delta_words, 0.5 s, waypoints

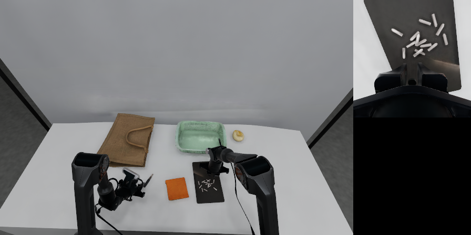R 170 942 447, -1 100 1, -97 -1 22, 16. L -209 947 406, 35 67 65, -88 0 48, 35. Camera 989, -1 74 67, 100 2 0

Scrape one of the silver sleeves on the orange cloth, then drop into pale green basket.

R right 12 down 19 near 12 tipnear 1 tipright 1 close 1 L right 24 down 21 cw 1 close 1
